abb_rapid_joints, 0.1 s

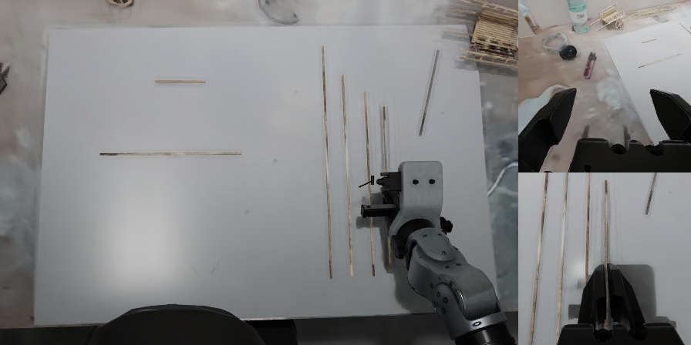R joints 1 -64 7 -16 72 34 -12, 246 -266 20, 62 4 -79, 4 -100 -2, 2. L joints 14 38 75 -51 -14 77 -84, 156 281 181, 77 -30 -57, -34 -94 3, 82. Camera 143 13 848, 14 -12 -98, 2 -99 12
T_ROB_R: MoveAbsJ [0.8,-63.8,6.8,-15.6,72.4,33.9,-12.2], vmax, fine, tool0;
T_ROB_R: g_MoveTo 2.0;
T_ROB_L: MoveAbsJ [14.0,37.7,75.4,-51.1,-14.3,77.0,-84.4], vmax, fine, tool0;
T_ROB_L: g_MoveTo 81.8;

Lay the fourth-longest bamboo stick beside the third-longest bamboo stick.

T_ROB_R: MoveAbsJ [2.0,-63.8,7.6,-15.4,70.9,33.2,-12.0], vmax, fine, tool0;
T_ROB_R: g_MoveTo 0.0;
